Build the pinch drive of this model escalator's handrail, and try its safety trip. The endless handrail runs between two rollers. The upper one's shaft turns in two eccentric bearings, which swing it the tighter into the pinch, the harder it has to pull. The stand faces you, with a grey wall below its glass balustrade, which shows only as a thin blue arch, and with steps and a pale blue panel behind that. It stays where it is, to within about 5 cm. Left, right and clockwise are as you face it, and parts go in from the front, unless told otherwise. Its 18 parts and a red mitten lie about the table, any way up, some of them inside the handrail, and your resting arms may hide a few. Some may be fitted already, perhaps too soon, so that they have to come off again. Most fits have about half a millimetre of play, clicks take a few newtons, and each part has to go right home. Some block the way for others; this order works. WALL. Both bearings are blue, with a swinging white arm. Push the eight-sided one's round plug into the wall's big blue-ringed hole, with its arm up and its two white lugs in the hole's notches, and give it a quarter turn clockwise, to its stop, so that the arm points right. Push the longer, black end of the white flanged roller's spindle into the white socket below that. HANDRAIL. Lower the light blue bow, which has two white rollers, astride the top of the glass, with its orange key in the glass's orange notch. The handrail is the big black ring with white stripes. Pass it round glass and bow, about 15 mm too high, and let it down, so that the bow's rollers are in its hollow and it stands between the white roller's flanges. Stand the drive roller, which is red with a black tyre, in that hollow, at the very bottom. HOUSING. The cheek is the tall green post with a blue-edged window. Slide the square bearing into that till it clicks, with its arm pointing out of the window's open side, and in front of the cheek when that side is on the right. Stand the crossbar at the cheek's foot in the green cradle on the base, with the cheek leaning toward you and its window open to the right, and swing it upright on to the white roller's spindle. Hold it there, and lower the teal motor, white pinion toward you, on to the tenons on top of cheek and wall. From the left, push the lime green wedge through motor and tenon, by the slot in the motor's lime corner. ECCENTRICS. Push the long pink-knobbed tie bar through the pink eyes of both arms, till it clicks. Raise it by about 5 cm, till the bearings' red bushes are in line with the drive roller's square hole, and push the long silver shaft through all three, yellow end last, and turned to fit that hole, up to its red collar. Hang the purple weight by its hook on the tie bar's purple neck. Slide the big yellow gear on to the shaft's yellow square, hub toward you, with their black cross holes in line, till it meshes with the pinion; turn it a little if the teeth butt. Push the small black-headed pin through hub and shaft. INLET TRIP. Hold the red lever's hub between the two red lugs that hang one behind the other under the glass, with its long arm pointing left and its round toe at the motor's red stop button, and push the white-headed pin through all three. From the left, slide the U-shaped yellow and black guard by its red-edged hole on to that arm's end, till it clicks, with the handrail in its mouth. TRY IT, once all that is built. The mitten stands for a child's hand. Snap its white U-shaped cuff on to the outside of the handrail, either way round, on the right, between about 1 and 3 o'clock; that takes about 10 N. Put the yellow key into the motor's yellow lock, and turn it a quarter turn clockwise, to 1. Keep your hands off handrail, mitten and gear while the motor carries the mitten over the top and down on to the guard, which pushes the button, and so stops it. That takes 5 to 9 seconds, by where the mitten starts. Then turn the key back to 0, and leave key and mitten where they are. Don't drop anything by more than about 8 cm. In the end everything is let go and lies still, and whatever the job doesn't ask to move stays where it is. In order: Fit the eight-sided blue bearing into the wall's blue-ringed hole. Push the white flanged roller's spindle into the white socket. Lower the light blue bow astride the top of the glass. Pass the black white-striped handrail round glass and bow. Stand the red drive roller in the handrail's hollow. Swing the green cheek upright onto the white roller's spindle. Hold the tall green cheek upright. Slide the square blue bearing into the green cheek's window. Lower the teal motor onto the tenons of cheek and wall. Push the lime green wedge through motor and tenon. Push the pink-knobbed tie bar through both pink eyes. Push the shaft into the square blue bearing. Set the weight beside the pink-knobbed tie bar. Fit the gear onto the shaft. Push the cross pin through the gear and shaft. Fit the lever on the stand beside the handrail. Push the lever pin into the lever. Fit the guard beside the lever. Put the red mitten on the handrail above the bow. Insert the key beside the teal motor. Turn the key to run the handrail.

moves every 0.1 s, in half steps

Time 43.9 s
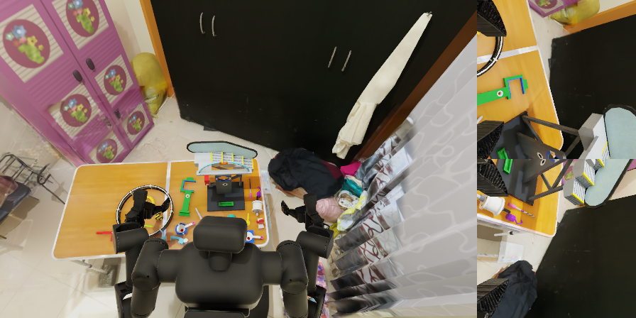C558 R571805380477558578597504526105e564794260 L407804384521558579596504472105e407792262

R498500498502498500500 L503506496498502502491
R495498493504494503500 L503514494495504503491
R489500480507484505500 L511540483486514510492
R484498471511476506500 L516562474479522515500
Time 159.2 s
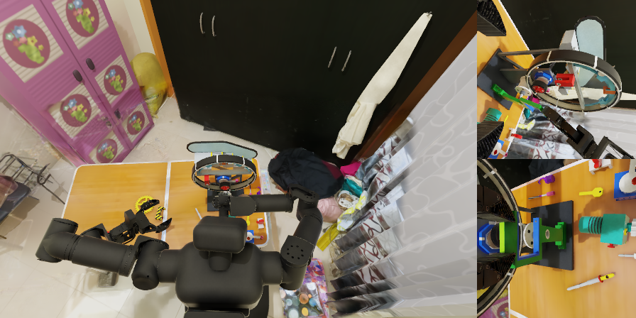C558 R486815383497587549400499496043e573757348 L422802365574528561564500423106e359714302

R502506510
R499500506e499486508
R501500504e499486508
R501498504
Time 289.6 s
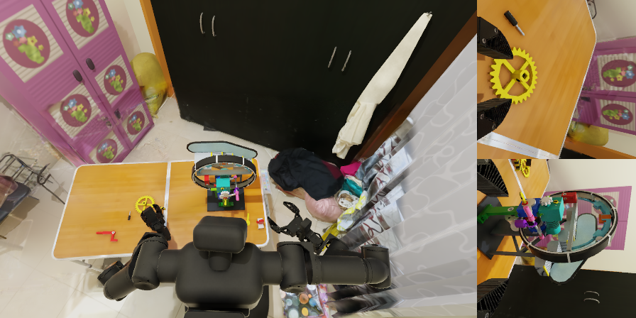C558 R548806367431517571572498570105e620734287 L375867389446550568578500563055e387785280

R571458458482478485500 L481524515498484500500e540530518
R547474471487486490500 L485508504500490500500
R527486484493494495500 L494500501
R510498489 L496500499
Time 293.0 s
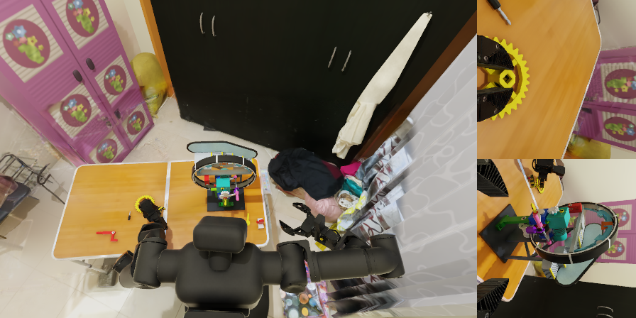C558 R557801362427526563565500576105e620717291 L364875400441550564574500568024e395791293

L525448471
L527452472
L524464477e484488461
L512482486e496496475
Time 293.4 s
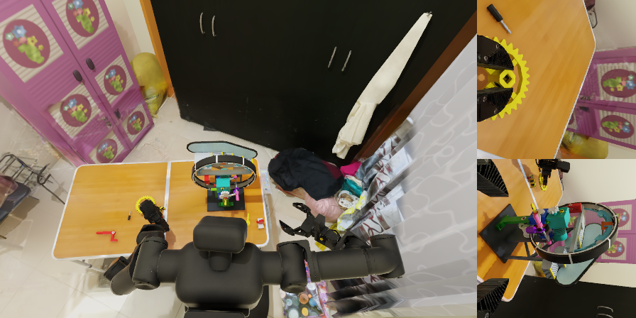C558 R557801362427526563565500576105e620717291 L368866396442550564574500567024e390788285

L501494494
hold
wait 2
L510494498500504502490
L521488495501508504490
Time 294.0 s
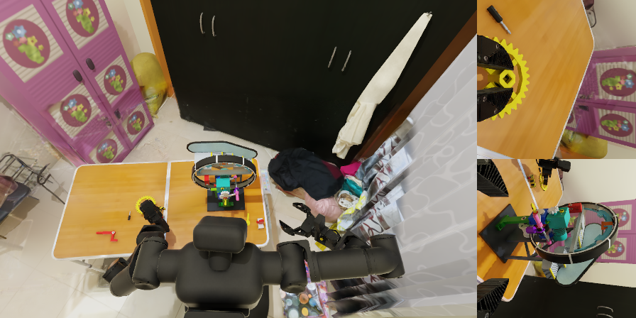C558 R557801362427526563565500576105e620717291 L369865395442549565575501566024e389787284

L547474487502518510490
L572460481502526514490
L596452478503536519490
L611446479505544521490
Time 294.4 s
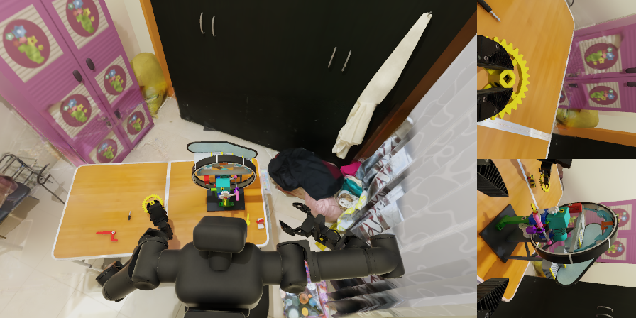C558 R557801362427526563565500576105e620717291 L385855393452540578587509549024e385784279

L622450472504550525490
L626450473505554531490e480476471
L624456470505554533490e481478477
L614460467505552533490
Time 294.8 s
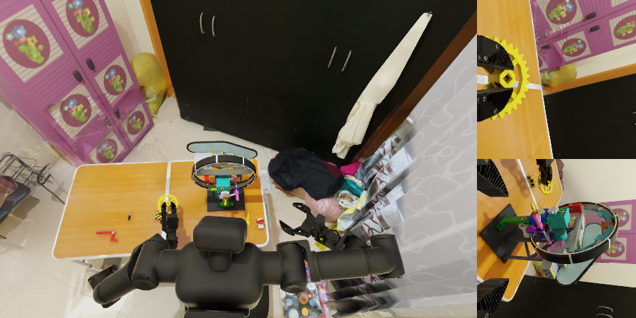C558 R557801362427526563565500576105e620717291 L408845388474529592595527518024e380779274

L610466468503554535490
L606472468500554536490
L600474469500554538490
L594476470498552538490
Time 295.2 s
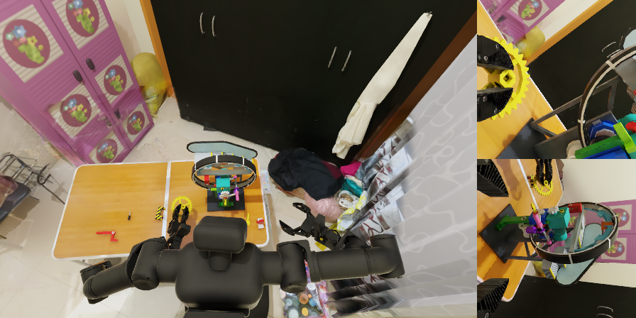C558 R557801362427526563565500576105e620717291 L430839382506525597583553482024e373771278

L588480469496550540490e476468514
L584480468496550540490e479472515
L576484469496548542490
L573486471495546544490
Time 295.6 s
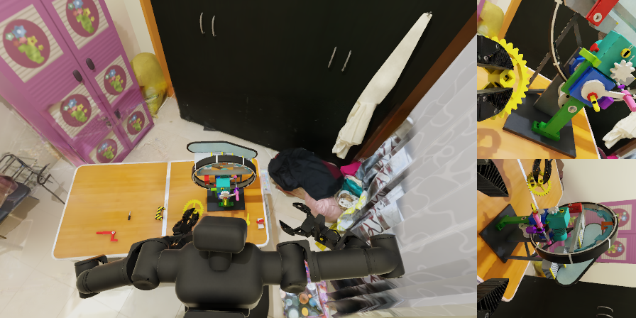C558 R557801362427526563565500576105e620717291 L449836374534537587545575451024e368765282

L570486476495546544490
L568488478495546544490
L563486483497542544490
L561486485498540542490
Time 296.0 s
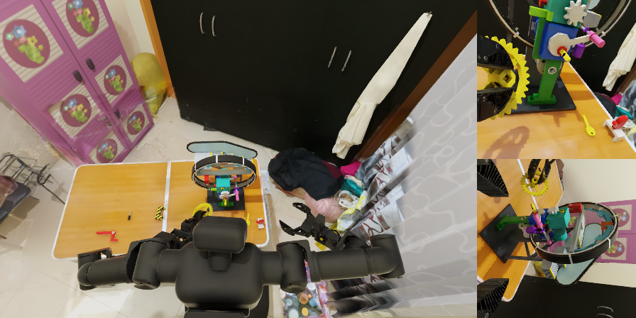C558 R557801362427526563565500576105e620717291 L462835369544555571498580440024e368765289

L558486491498538540490
L551488496500536538490
L549488497502534537490
L547490499503534535490
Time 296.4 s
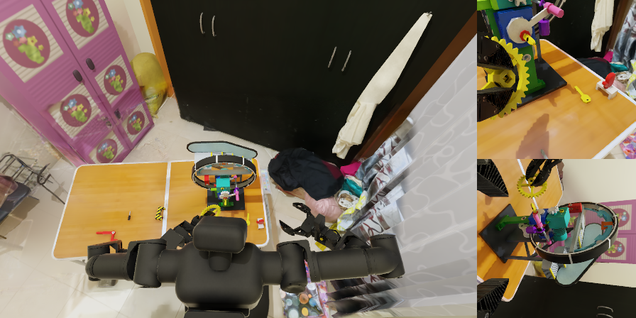C558 R557801362427526563565500576105e620717291 L472834367543569559460573444024e372770297

L542490500505530533490
L536488503507528531490
L536490502508530528490
L534490505510528528490
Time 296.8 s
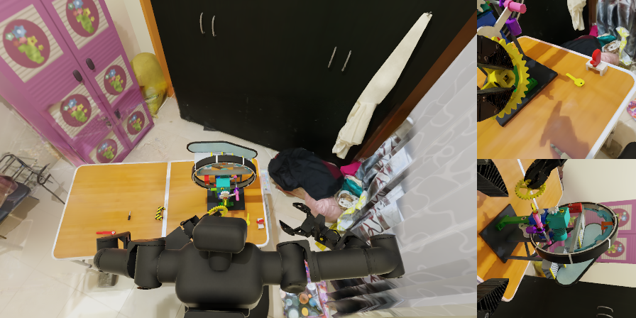C558 R557801362427526563565500576105e620717291 L479833366539575553436564457024e376773304

L530492503510526528490e526518530
L533492499510528526490
L528494500512528524490
L526494500514528524490
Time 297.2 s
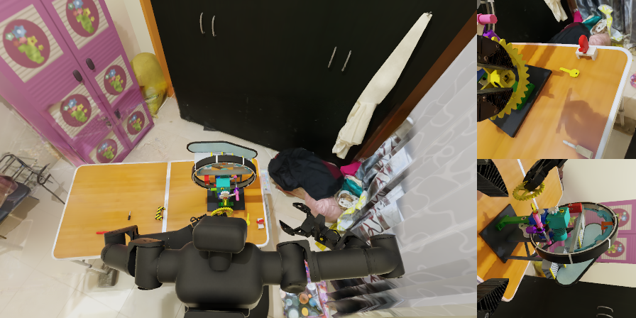C558 R557801362427526563565500576105e620717291 L485832365534579551416549479024e381776312

L523498497513526522490
L522498501511526518490
L511500522508516511490
L504498543505506507490
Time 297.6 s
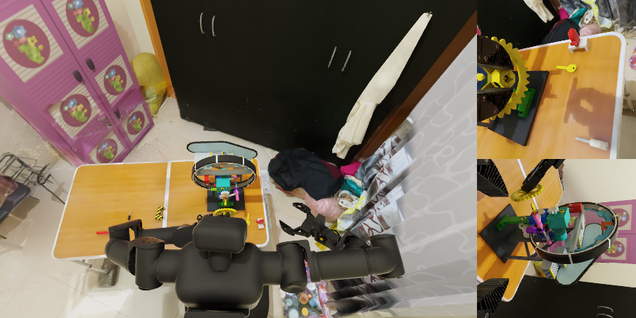C558 R557801362427526563565500576105e620717291 L488832367532579552409540495024e384775317

L499498544
L498496538
L498498524
L500498514
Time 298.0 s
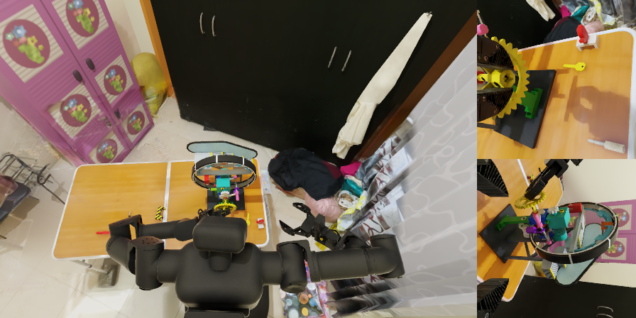C558 R557801362427526563565500576105e620717291 L488832373532579552408539496024e385774320

L501498506
L501498504
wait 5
L499500504
L499500506498502500490
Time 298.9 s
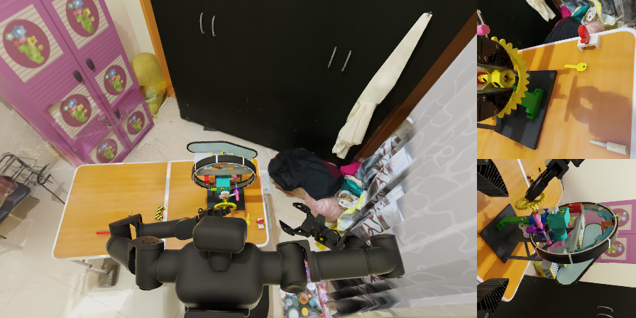C558 R557801362427526563565500576105e620717291 L488831374532579552408540496024e385774321

L498500512
L495500517
L496500512
L498500510
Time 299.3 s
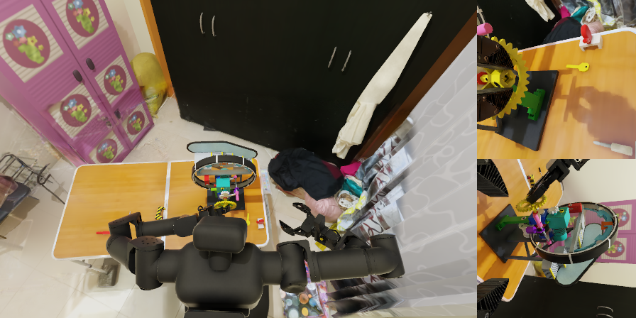C558 R557801362427526563565500576105e620717291 L488831376532580551408540496024e385773322

L498500512
L500500512
L500500512
L500500512
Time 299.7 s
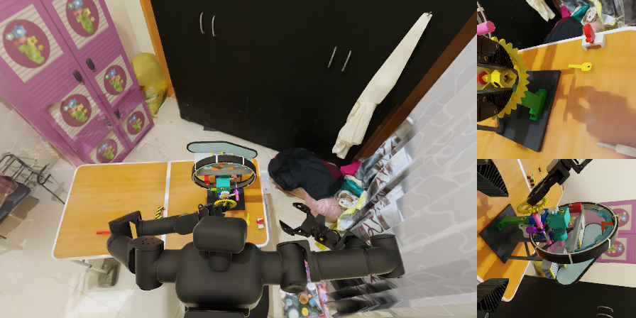C558 R557801362427526563565500576105e620717291 L488832378532580551408540496024e385773323

L499500508
L499498506
L497498506
L497500506
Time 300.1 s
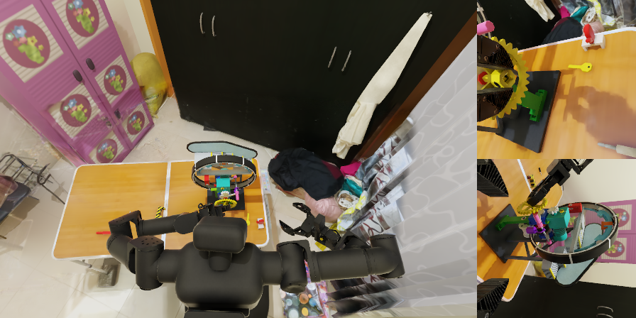C558 R557801362427526563565500576105e620717291 L488832378533580551408540497024e385773323

L497500506
L497500506
L497500506
L497500504
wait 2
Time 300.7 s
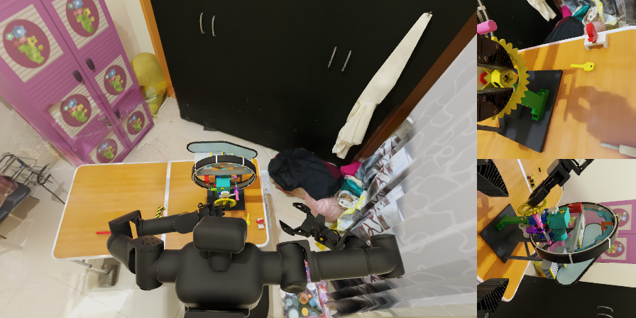C558 R557801362427526563565500576105e620717291 L488831379532580551408540496024e385773323

hold
L501500504500500502490
L500500510499500504490
L500500514500500510490
L500500514500500512490
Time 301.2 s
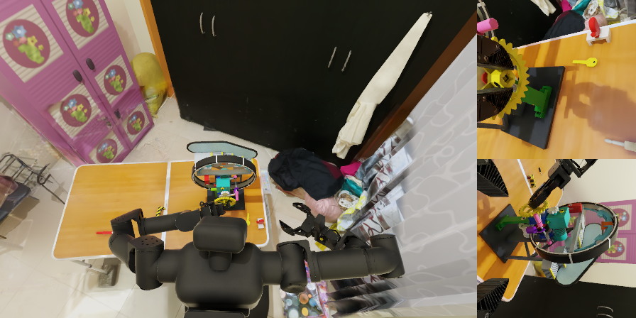C558 R557801362427526563565500576105e620717291 L487832381528581552406535496024e387773325

L504498513499502508490
L502500512
L500500512
L500500512
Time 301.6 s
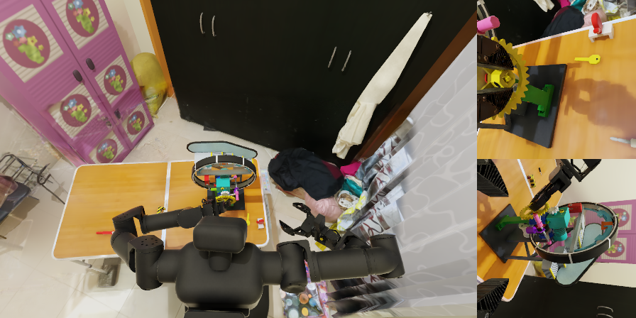C558 R557801362427526563565500576105e620717291 L488832384526582551405532496024e389773328

L500500512
L500500510
L501500504
hold
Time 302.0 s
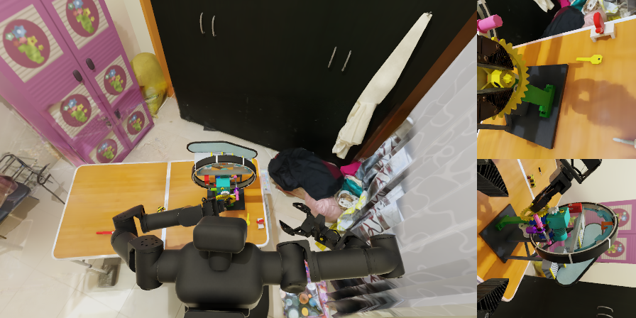C558 R557801362427526563565500576105e620717291 L488832385526582551405532496024e389772328

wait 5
L500500502500500500524
L500500500500500500524
L500498500500500500521
L503500496500502500508
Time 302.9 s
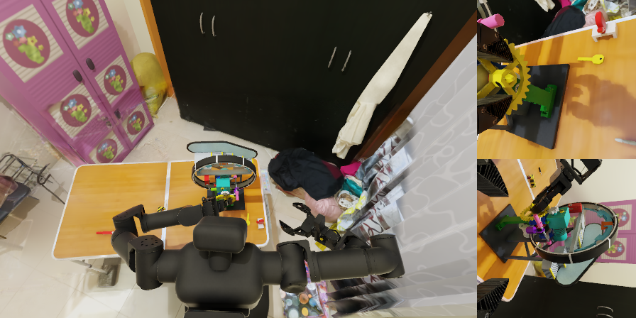C558 R557801362427526563565500576105e620717291 L488831386526582551405532496045e389772328

L503500494
L501500496
hold
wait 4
L499496496
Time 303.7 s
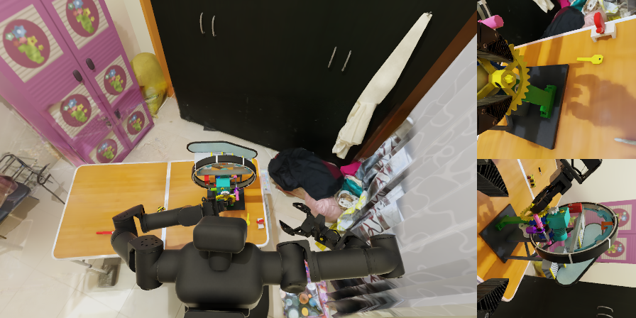C558 R557801362427526563565500576105e620717291 L488831385527582551405532497046e388772328

L497490491
L491472482
L488458476
L481458477501496496495
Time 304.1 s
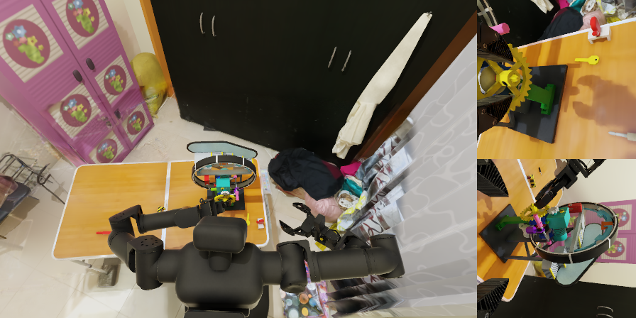C558 R557801362427526563565500576105e620717291 L486825381527582551406533497046e385770326

L475464478499492492495
L452494481497482481500
L435516486498474473500
L413534487495464469500
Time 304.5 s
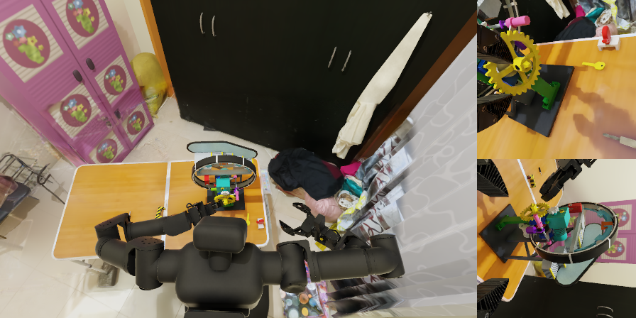C558 R557801362427526563565500576105e620717291 L475824379532577555414548483042e375766315

L407536484494460463500
L394544482494456461500
L390548479494454459500
L388548479492456458500
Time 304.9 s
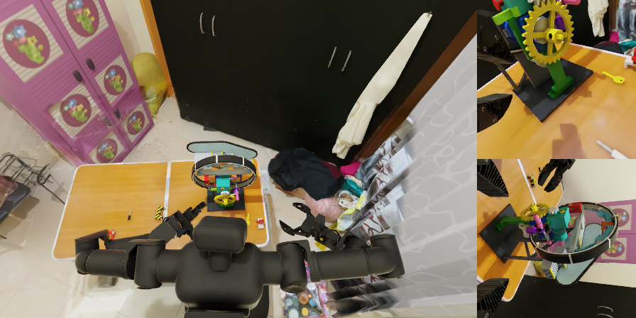C558 R557801362427526563565500576105e620717291 L455831377537567564444571458042e364756300

L390546479492456460500
L389544485494456463500
L391544485494456461500
L387542487496456461500
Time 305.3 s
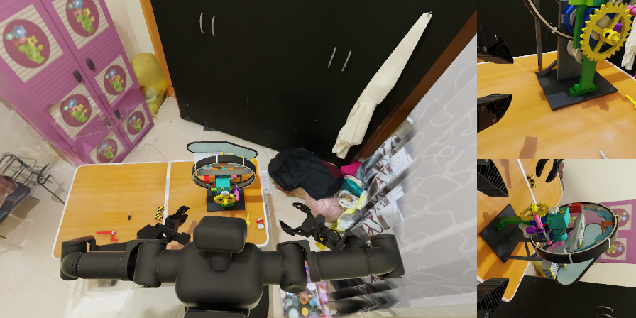C558 R557801362427526563565500576105e620717291 L434839374535558574486581443042e359745294

L386542489496456459500
L384544488494456459500
L384544488494456461500
L382546488496454459500
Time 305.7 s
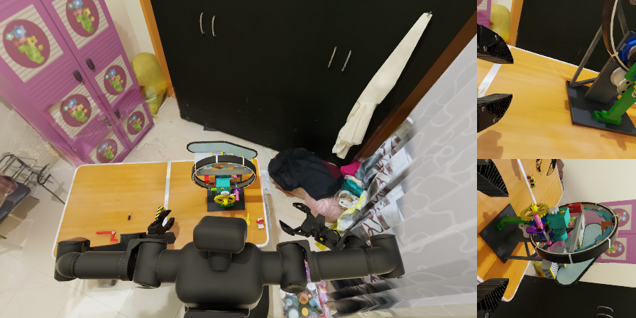C558 R557801362427526563565500576105e620717291 L411846372527549583533576444042e358742292

L385546484496454459500
L385548482494456459500
L387548483495456457500
L385548482494456459500e515552468
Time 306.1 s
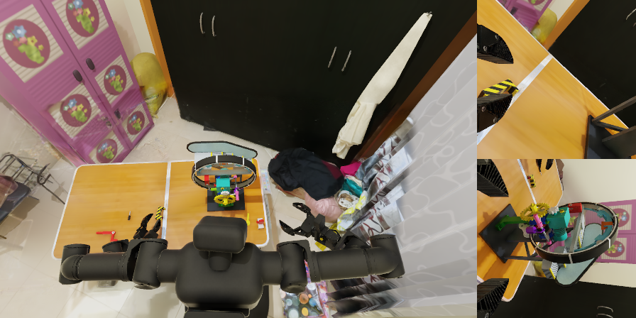C558 R557801362427526563565500576105e620717291 L391853371516545588568559458042e360747290

L388548481494456459500e520556463
L382544480496454459500
L388544481496456459500
L393540484496456459500
